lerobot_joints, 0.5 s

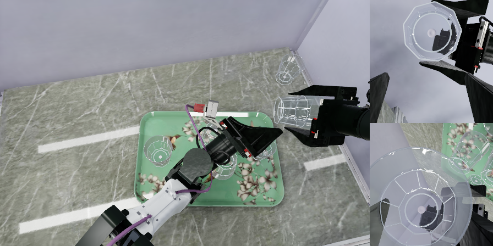R joints -14 77 77 -53 -17 92, 353 -303 258, 62 15 -77, -78 21 -59, 76. L joints -53 134 85 68 13 -77, 329 -240 230, 39 -87 30, -38 14 91, 85. Camera 153 2 743, 41 -9 -91, -20 -98 1
{"right_j1.pos": -13.9, "right_j2.pos": 77.0, "right_j3.pos": 76.5, "right_j4.pos": -52.7, "right_j5.pos": -17.2, "right_j6.pos": 91.6, "right_grip.pos": 88, "left_j1.pos": -53.2, "left_j2.pos": 134.0, "left_j3.pos": 84.9, "left_j4.pos": 67.6, "left_j5.pos": 12.7, "left_j6.pos": -77.2, "left_grip.pos": 99}

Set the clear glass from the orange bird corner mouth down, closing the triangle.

{"right_j1.pos": -13.9, "right_j2.pos": 77.0, "right_j3.pos": 76.5, "right_j4.pos": -52.8, "right_j5.pos": -17.2, "right_j6.pos": 91.6, "right_grip.pos": 40, "left_j1.pos": -53.0, "left_j2.pos": 135.1, "left_j3.pos": 86.8, "left_j4.pos": 69.2, "left_j5.pos": 13.2, "left_j6.pos": -78.3, "left_grip.pos": 100}
